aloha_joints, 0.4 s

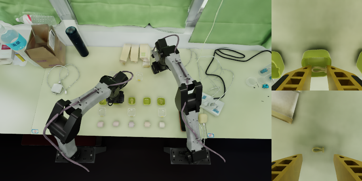R joints 16 149 136 -69 0 -8, 510 -163 33, 13 5 -99, 41 -91 1, 47. L joints -34 116 80 -55 1 -34, 303 99 35, -1 0 -100, 0 -100 0, 22. Camera 70 -26 903, 32 1 -95, 1 -100 -1
[-0.600, 2.024, 1.403, -0.957, 0.017, -0.598, 0.23, 0.275, 2.600, 2.366, -1.205, -0.006, -0.140, 0.51]

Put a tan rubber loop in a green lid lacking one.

[-0.600, 2.024, 1.403, -0.957, 0.017, -0.598, 0.12, 0.275, 2.614, 2.325, -1.150, -0.009, -0.142, 0.49]
